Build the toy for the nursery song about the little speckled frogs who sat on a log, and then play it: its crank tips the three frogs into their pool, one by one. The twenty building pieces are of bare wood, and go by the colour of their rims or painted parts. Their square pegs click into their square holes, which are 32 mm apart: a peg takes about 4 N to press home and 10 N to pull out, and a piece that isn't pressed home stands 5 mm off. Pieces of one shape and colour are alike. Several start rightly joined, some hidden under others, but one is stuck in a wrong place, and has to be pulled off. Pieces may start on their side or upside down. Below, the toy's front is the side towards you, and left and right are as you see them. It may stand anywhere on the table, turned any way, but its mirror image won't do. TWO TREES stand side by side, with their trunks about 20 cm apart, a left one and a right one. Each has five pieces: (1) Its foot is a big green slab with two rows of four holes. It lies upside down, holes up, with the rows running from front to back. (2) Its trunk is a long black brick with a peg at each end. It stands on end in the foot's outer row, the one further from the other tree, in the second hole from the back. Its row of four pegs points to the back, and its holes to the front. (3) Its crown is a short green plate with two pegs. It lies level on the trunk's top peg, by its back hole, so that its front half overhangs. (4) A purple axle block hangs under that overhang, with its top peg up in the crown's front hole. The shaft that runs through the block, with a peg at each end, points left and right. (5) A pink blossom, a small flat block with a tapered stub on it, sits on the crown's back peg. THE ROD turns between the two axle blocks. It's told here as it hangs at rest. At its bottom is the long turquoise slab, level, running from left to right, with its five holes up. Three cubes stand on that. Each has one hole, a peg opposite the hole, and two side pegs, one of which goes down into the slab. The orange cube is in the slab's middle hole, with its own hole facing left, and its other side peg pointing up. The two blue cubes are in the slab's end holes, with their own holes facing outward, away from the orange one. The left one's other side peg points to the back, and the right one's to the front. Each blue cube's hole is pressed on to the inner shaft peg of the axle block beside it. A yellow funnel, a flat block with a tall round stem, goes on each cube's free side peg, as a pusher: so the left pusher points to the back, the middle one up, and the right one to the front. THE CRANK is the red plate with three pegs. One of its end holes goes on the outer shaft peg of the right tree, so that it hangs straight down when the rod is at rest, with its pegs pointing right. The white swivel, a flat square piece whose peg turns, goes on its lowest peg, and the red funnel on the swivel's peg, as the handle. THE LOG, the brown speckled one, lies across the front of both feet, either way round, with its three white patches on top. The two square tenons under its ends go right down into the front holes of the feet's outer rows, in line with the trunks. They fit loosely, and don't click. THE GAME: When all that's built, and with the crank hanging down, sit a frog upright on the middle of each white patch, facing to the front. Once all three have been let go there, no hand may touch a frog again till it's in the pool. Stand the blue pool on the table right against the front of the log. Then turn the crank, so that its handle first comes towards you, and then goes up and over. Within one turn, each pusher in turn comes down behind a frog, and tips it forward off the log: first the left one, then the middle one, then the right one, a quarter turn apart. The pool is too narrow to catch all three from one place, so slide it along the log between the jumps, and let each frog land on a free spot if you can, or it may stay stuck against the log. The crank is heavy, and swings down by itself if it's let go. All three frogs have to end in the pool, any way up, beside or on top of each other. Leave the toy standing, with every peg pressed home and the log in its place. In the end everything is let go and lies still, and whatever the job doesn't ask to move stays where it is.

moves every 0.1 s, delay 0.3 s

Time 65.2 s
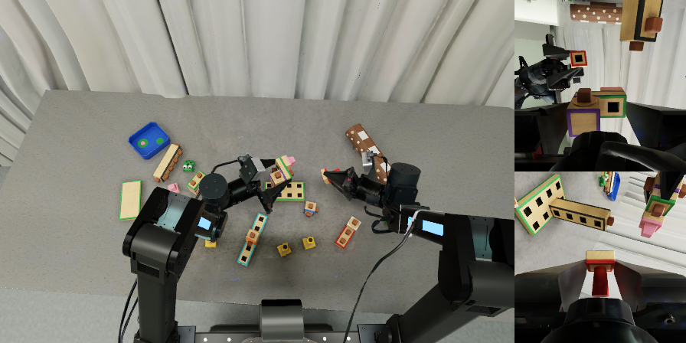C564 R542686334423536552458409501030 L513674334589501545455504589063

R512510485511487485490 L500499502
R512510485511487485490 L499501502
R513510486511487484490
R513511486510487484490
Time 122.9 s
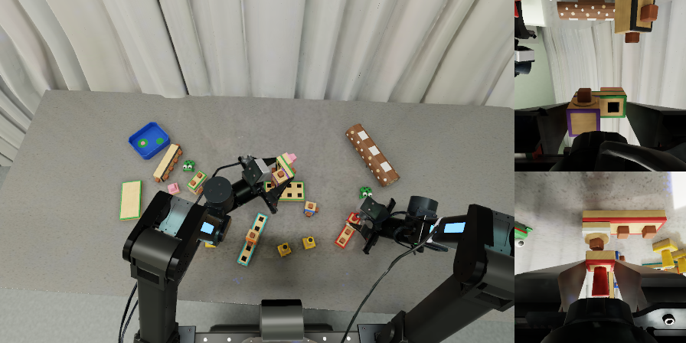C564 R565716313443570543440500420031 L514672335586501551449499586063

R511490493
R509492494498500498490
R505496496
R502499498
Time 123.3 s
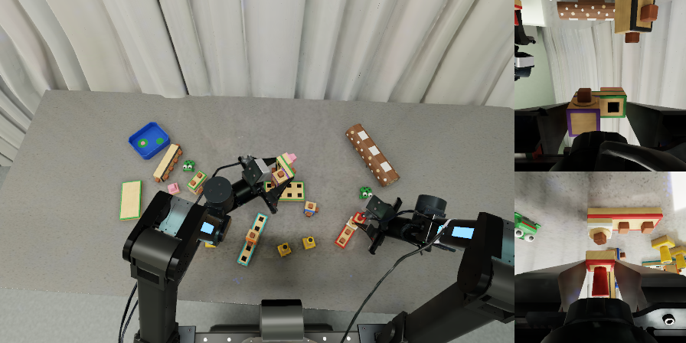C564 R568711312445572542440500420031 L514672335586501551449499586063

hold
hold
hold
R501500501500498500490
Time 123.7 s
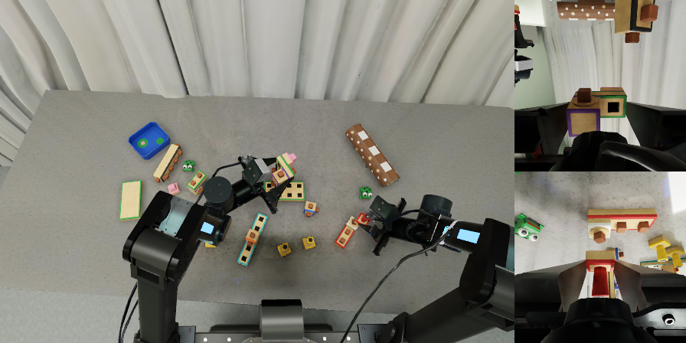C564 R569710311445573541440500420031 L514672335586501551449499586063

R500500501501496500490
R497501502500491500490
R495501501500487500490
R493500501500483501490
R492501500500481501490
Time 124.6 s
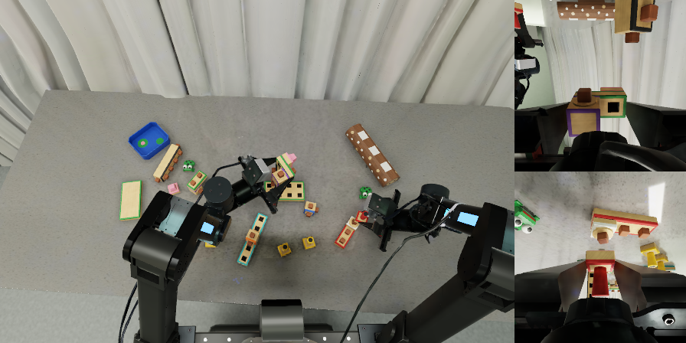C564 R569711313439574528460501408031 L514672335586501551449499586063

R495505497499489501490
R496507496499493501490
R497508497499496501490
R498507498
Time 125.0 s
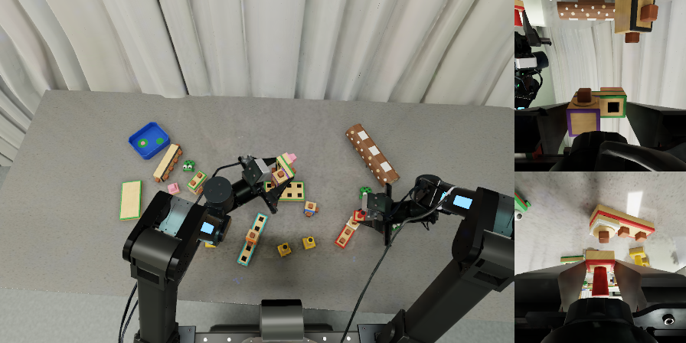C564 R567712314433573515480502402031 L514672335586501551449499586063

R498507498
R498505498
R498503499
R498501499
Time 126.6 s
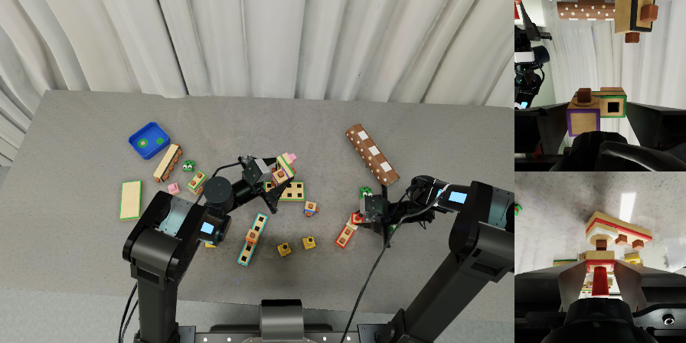C564 R567715313432572511485501401031 L514672335586501551449499586063

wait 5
R499501499
R499502499
R500503499500500499490
R500504500
R500503500
hold
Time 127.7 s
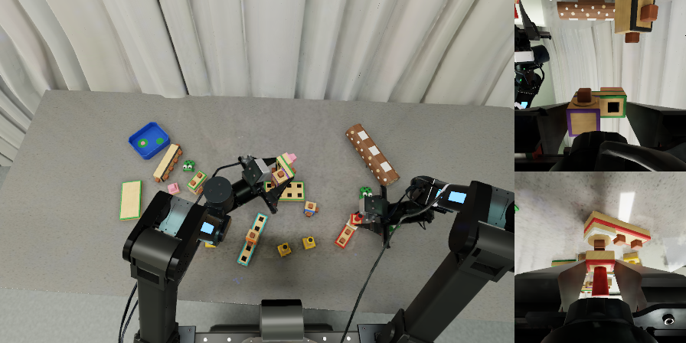C564 R566716313432572511485500401031 L514672335586501551449499586063

hold
hold
hold
hold
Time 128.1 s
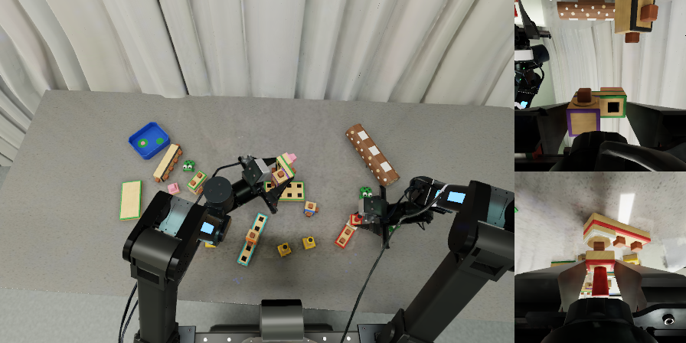C564 R566716313432573511485501401031 L514672335586501551449499586063

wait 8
R501501501
R501502501501501500490
R501503501
R501504501
R501504501
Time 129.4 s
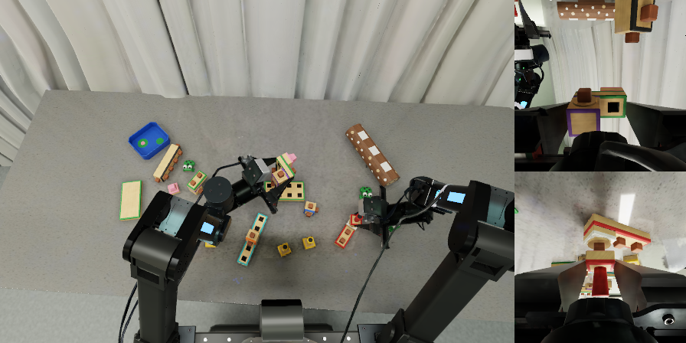C564 R566717313433573511485501401031 L514672335586501551449499586063

R500505500
R500500500
hold
hold
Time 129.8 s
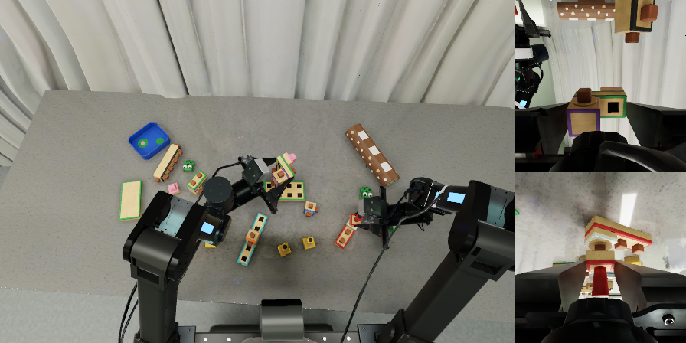C564 R566717313432573512484502401031 L514672335586501551449499586063

hold
R501502499
R502503499
R503504499499500499490
R504504499
R503504497499500498490
R501502497
R502501499
R503500501
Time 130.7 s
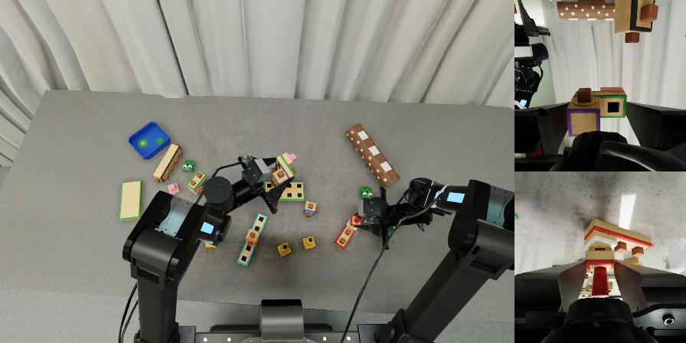C564 R567718312433573511484501401031 L514672335586501551449499586063

R502500501
hold
R501501500
R501503500
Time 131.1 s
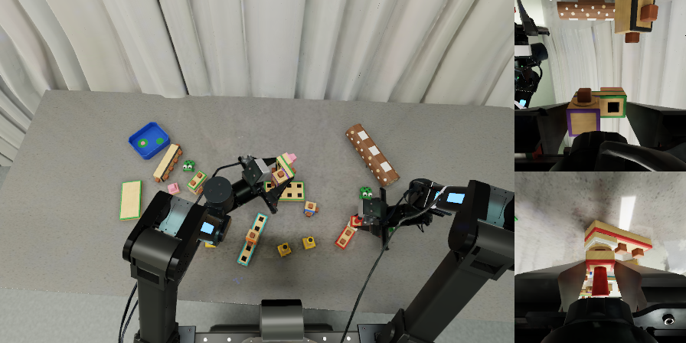C564 R567718312434574511484501401031 L514672335586501551449499586063

R501504500
R501504500
R502505499500499499490
R503506499499499498490
R503507498
R504507497499499497490
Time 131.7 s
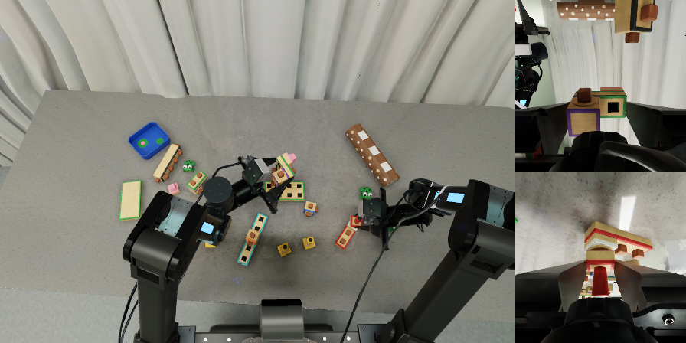C564 R567719312434574511484501401031 L514672335586501551449499586063

R505508497499499496490
R505508496498499495490
R504507497499499496490
R505507497499499496490
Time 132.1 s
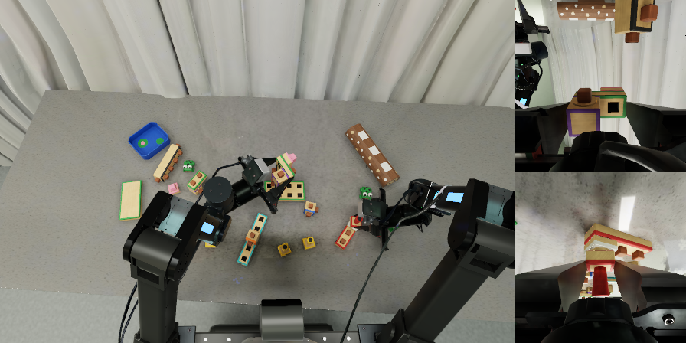C564 R567720312434574511484501401031 L514672335586501551449499586063

R505507497499499496490
R500500500500500500490
hold
hold
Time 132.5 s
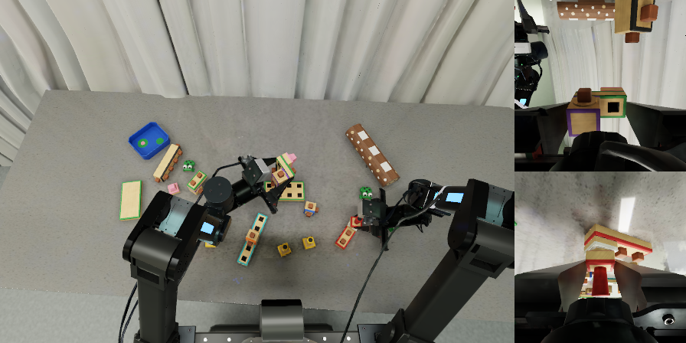C564 R567720312434574511485501401031 L514672335586501551449499586063

hold
R500501499500500500514
R500501499500500500508
R500501500500500500506
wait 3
R504495500
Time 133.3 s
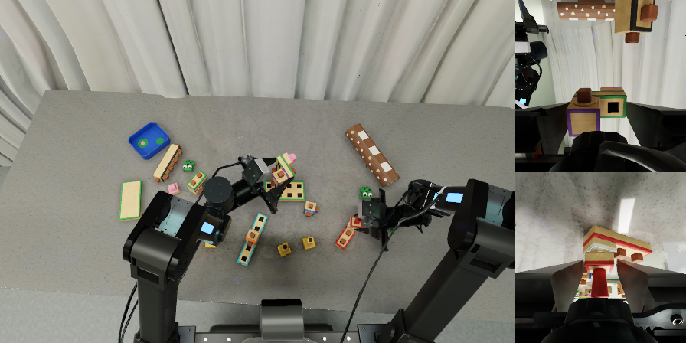C564 R567720312434575511485501401038 L514672335586501551449499586063

R508491499
R515483497
R519477496
R517471496496502503515
R512468496492505507515
R498469499489508511509
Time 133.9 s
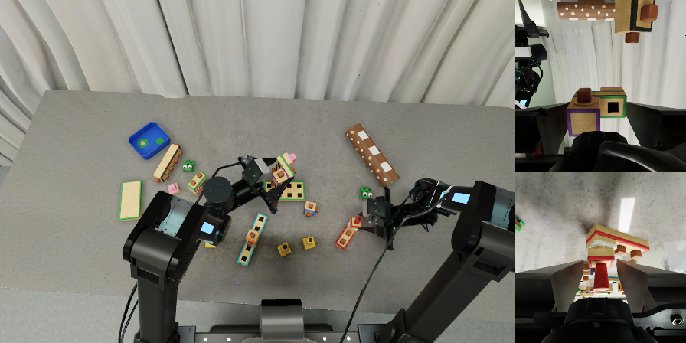C564 R571717312434575511484501401038 L514672335586501551449499586063

R487470503487510514500
R479473507486511515500
R478475507486511516500
R478479506485512516500
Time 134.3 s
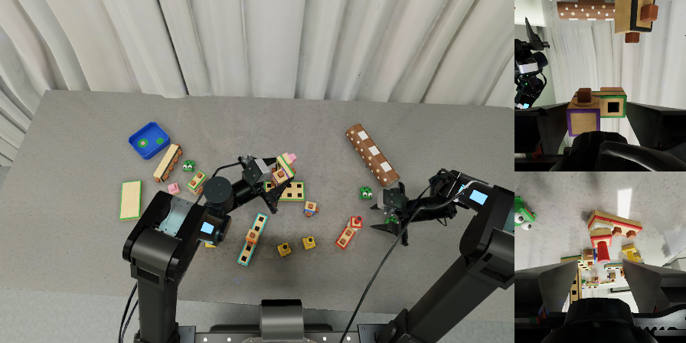C564 R575707312430571509478491403053 L514672335586501551449499586063

R479480507485512516500
R479480508486512515500
R480481508486512515500
R481482509486512515500
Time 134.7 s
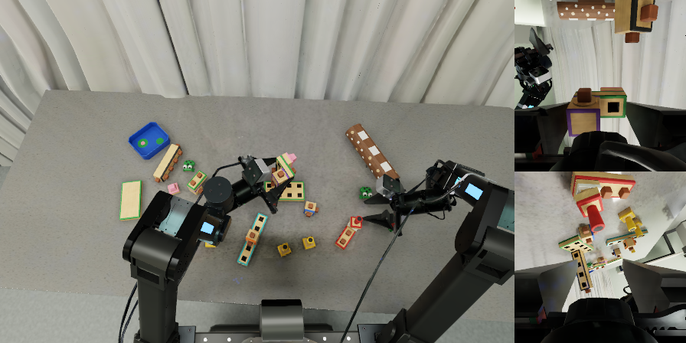C564 R567699315420560507469470410053 L514672335586501551449499586063

R481482509486512515500
R481482509486512515500
R481483508486512515500
R482483509487512515500
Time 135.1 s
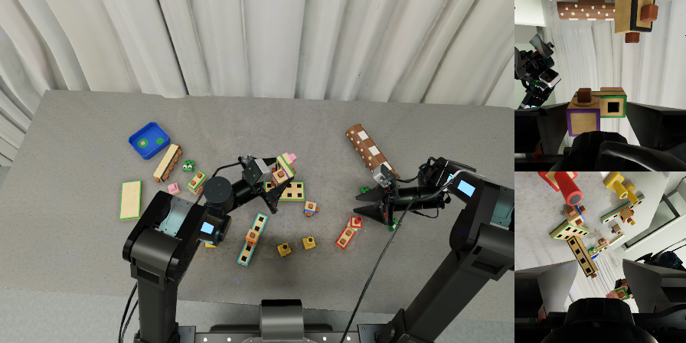C564 R559692317412546510463446424053 L514672335586501551449499586063

R483483511487512514500
R483482512487512514500
R483483511488511514500
R485484511490510513500
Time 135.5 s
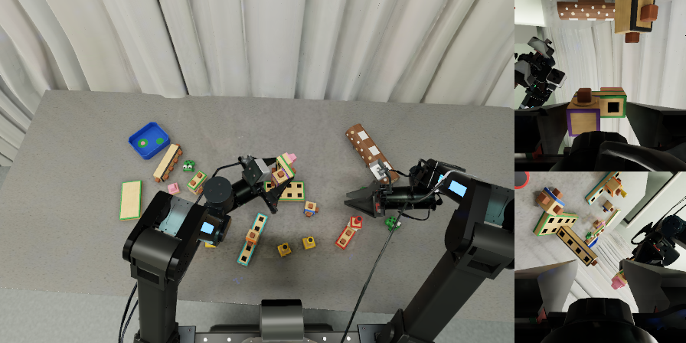C564 R553688319407535514464429439053 L514672335586501551449499586063

R487486511491509512500
R490487510493508509500
R492489509494506508500
R493489508496505507500
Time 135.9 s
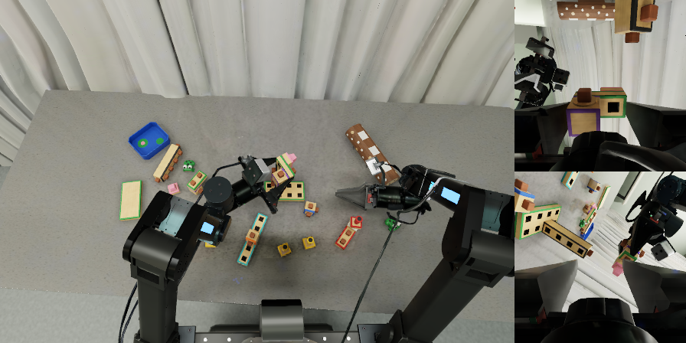C564 R546684322405524522469415457053 L514672335586501551449499586063

R494490507497505506500
R494489507498504506500
R495489508498504505500
R494490507498503505500
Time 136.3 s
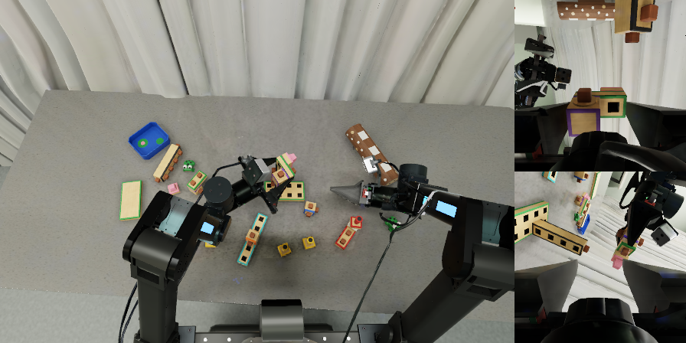C564 R543682323406518527473409468053 L514672335586501551449499586063

R494490507498503505500
R493490507498504505500
R493490507497505505500
R492490509496506506500
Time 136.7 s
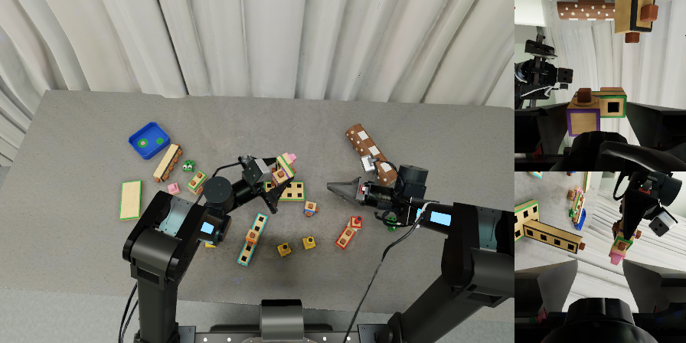C564 R540679325406514531478406475053 L514672335586501551449499586063

R490489510495507506500
R486487512494508508500
R485486512493509509500
R489488510495508507500
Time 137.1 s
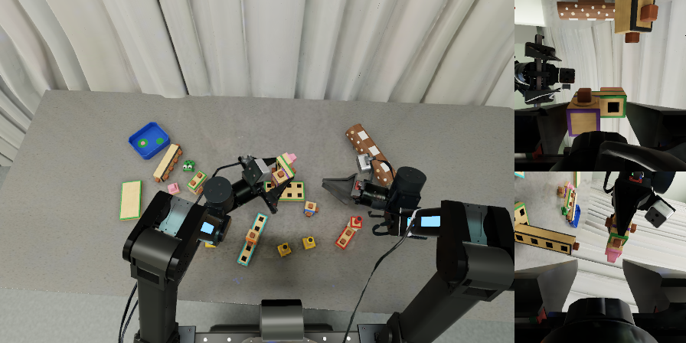C564 R536677326407510535484403483053 L514672335586501551449499586063

R491489510497506506500
R492492509497505505500
R493493507498505504500
R495493507499504503500
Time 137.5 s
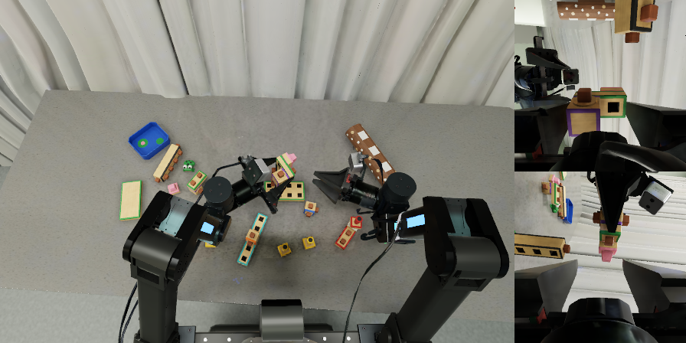C564 R531674329409505541492401494053 L514672335586501551449499586063

R496495506500503502500
R496496505501503502500
R495495506501503501500
R495495506502503501500
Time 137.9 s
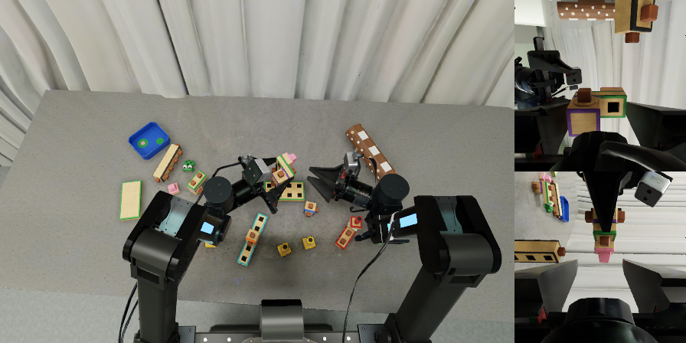C564 R528673331411504545496400501053 L514672335586501551449499586063

R498496505
R501496503
R501496502
R501496502
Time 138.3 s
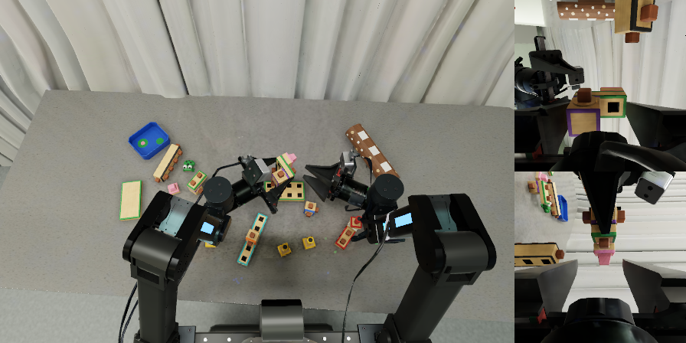C564 R525673332411503546498400503053 L514672335586501551449499586063

R501496502
R501496502
R501496502
R501497501
R501498501
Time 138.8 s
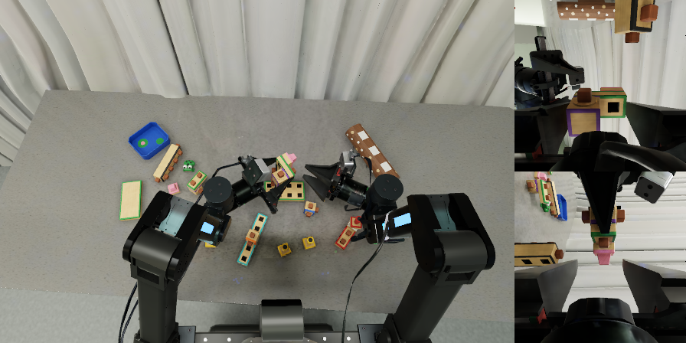C564 R525673332412503547498400502053 L514672335586501551449499586063

hold
hold
hold
R497499502
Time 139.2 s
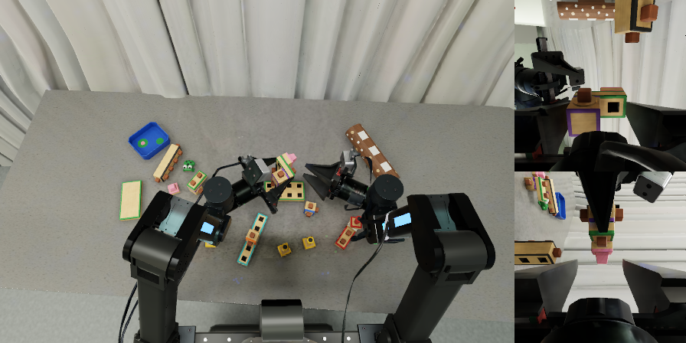C564 R525672333412502548498400501053 L514672335586501551449499586063

R494499504
R490499507
R488500508
R486501509
R486501509499500501500
R490502507
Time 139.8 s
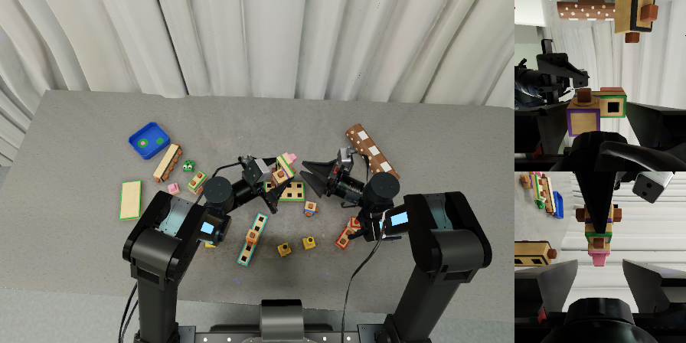C564 R523671334412501548498400499053 L514672335586501551449499586063

R492501505
R493500504
R492501504
R494502504
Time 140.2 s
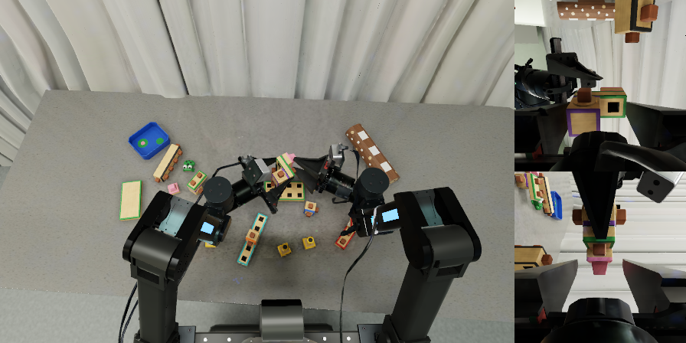C564 R518671337412501547499400499053 L514672335586501551449499586063

R494502504
R494502504
R494502503
R497502502
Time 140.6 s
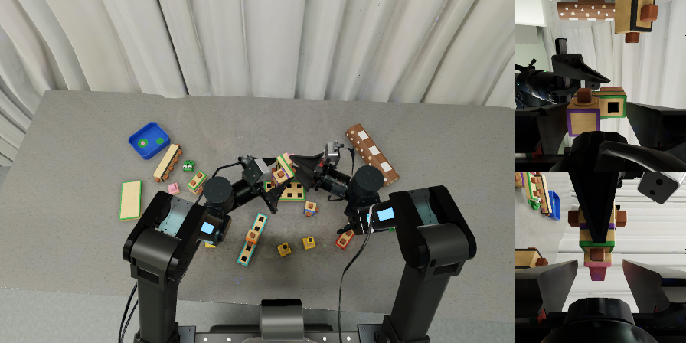C564 R515671339412500547499400499053 L514672335586501551449499586063

R499502501
R499503501499500500460
R500503501499500500460
R500502500499500500461
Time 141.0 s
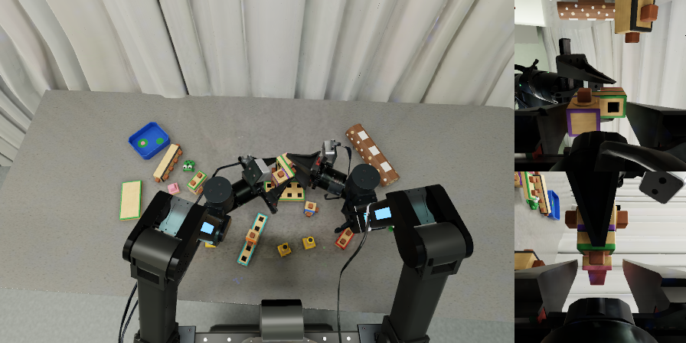C564 R514671340412501547499400499053 L514672335586501551449499586063

R500500500499500500470
R500500500499500500471
R500501500499500500471
R500500500
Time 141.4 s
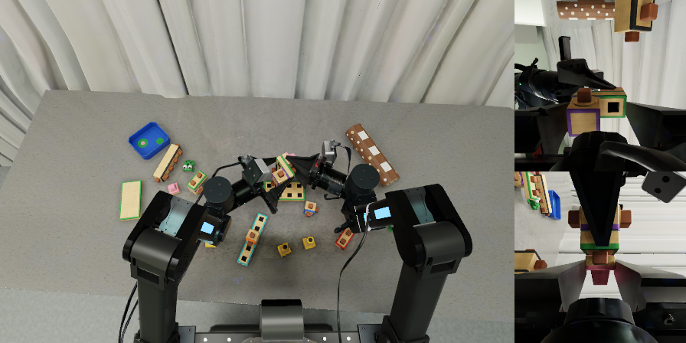C564 R514671340412501548499400499030 L514672335586501551449499586063

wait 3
L500500500500500500519
L500500500500500500519
L500500500500500500516
hold
hold
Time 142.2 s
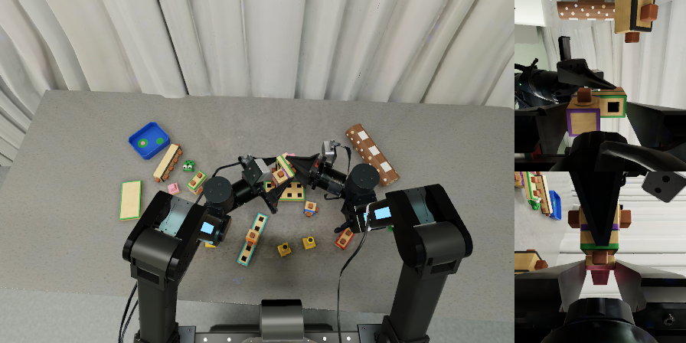C564 R514672340412501548498400500030 L514672335586501551449499586071

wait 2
L496500497
L491500495
L485498491
L481497490
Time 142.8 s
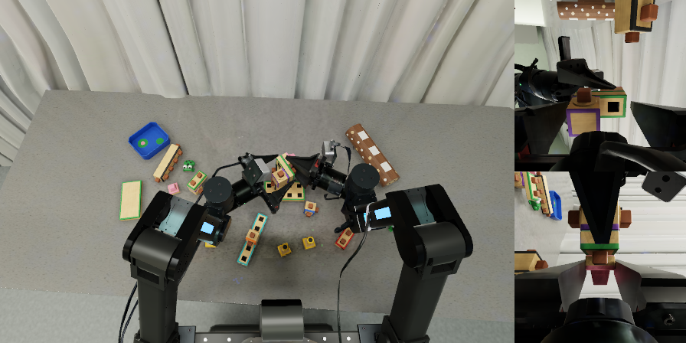C564 R514672340412502548499400501030 L514672335586501551449499586080

L487498492
L490498493
L490499493
L490498494
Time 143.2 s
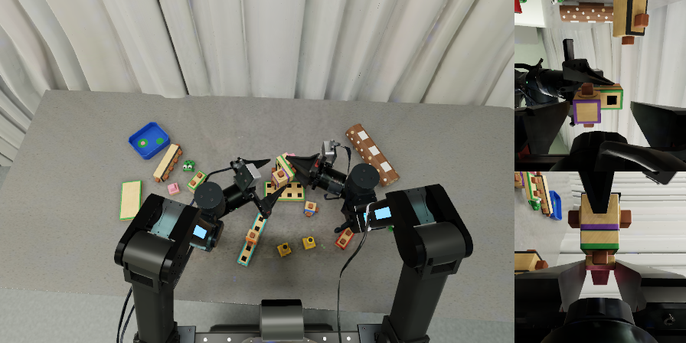C564 R514672340412502548499400501030 L509673332586501551449500586080

L491498495
L494498496
L495499496
L494499496
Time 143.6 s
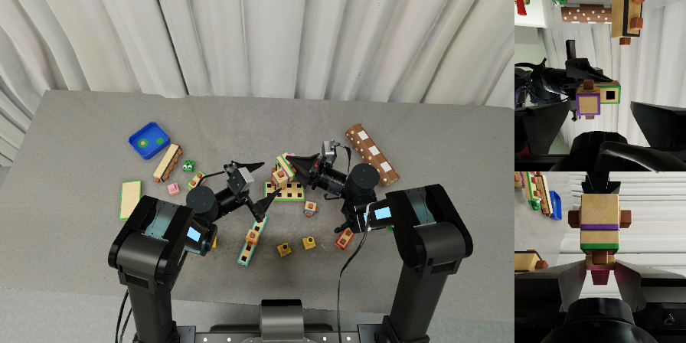C564 R514672340412501548499400500030 L505673329586501551449499586080

L493499496
L494498496
L497498497
L500498499
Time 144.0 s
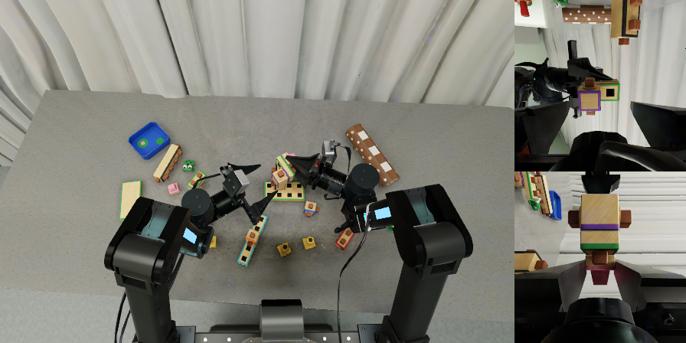C564 R514672340412501548499400500030 L503673328586501551449499586080

hold
hold
hold
hold
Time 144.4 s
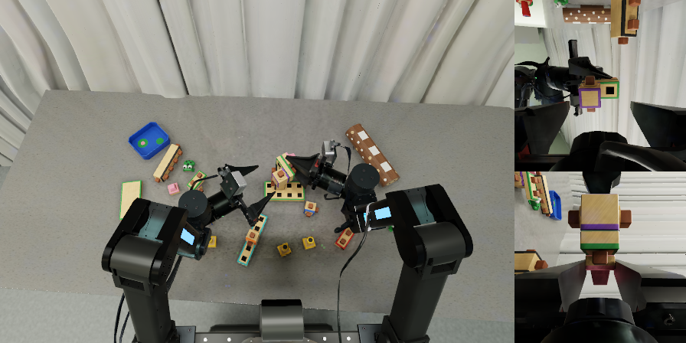C564 R514672340412501548499400500030 L502672327586501551449499586080

R500500498502499499490 L494500497499499501500
R501499496504498498490 L489501494498498501500
R503498492509495494490 L479503491494494503500
R505497488513492492490 L471504488490491504500
R506498486515490490490 L466505488487488506500
R506499485516490489490 L465508489485486506500
R506499486516489488490 L467510490484486507500
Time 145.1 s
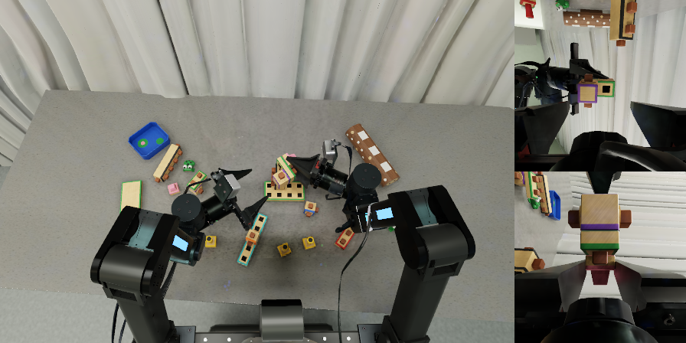C564 R514670338411501545495400493030 L496672324584505554445503584080

R505500486517489488490 L468510490484486507500
R505500488517489488490 L469510489484486507500
R504499490517489488490 L470511489483486507500
R501501498517490489490 L470511489483486507500
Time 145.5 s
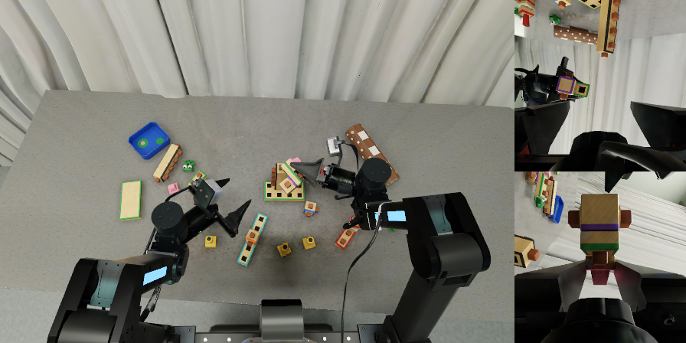C564 R517669334406505535485405471030 L484672320573520566431512572080

R498505503516489489490 L470511489483486507500
R497507505516489489490 L471510489484486507500
R497509504515489489490 L471509489484486507500
R496510502515489490490 L471507489484486507500
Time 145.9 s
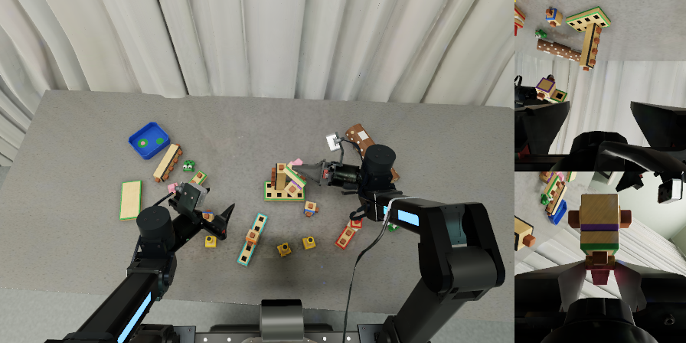C564 R518667333404511525477417449030 L472674316558539572419519555080

R496510502515489490490 L471506489484486507500
R495510502515488490490 L471506489484486507500
R496510503515489489490 L471506489484486507500
R496511503515489489490 L471505488484486506500
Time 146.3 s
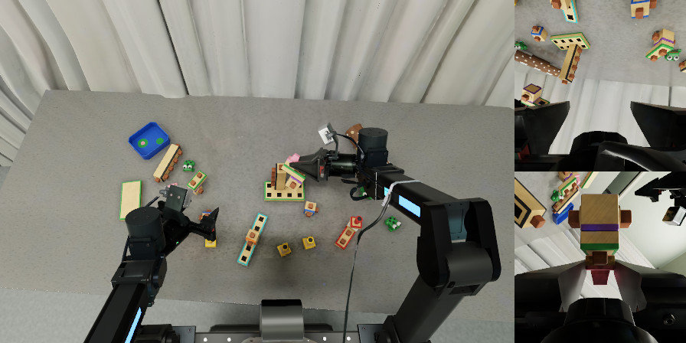C564 R517669337404520517474434430030 L462676312541557572409521535080

R496510504515489489490 L470504488484485506500
R496511504515489490490 L470504487485485506500
R496511503515489490490 L469505487485486506500
R496511504515489490490 L468505487484486506500
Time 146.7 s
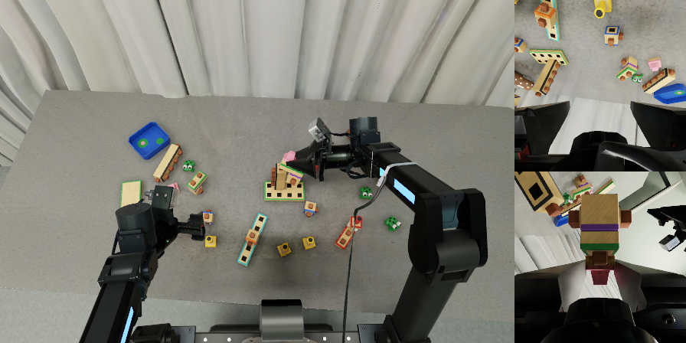C564 R515671340405531510476454414031 L451678308523573564403519514080

R496511504515489490490 L467504487484486507500
R496512504514490490490 L467503486485486507500
R497513503512491491490 L469503486487487506500
R498510501508493494490 L477502490491491504500
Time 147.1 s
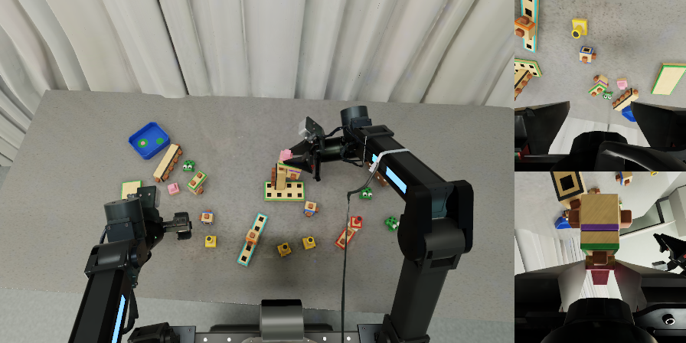C564 R514674343409541506483477404031 L439680303507586551401512493080

R499509499505495496490 L482501492493494503500
R499507499503496497490 L484500493494495503500
R498507499503496497490 L484500494495495503500
R498506498501497498490 L487499495496497503500
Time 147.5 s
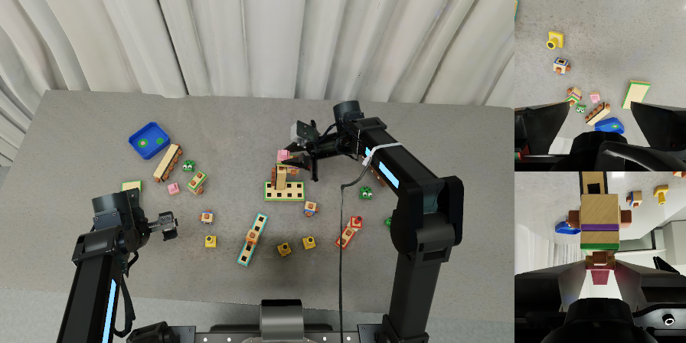C564 R513678345414550505491495400031 L430681299495593537403504477080

R499508497 L490499497497498502500
R499509497499498500490 L492499498497499502500
R499510497 L493499498498499502500
R499509496 L494498498
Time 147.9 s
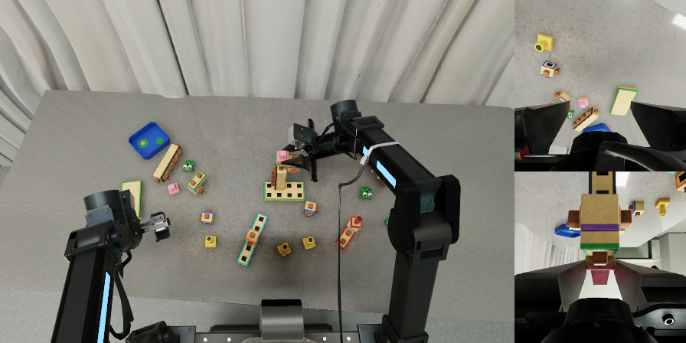C564 R513680346416553505495502400031 L425682297491595531404500471080

R499509496 L496498499
R499510497 L498498500
R499508497 L499498500
R499505497 L499498500
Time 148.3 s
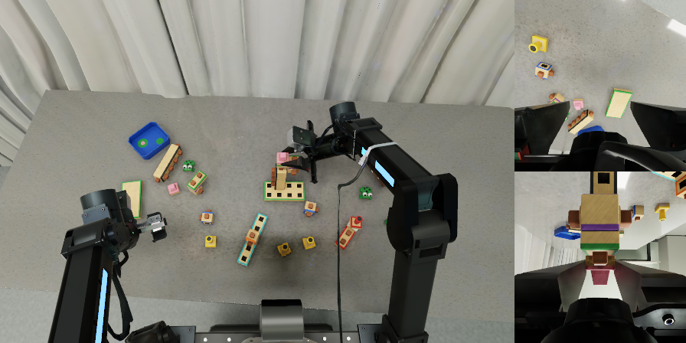C564 R513682346416554505496503400031 L423682296489595529405499469080

R499503496 L499498500
R499502496 L499498500
R499502496 L499498500
R499502496
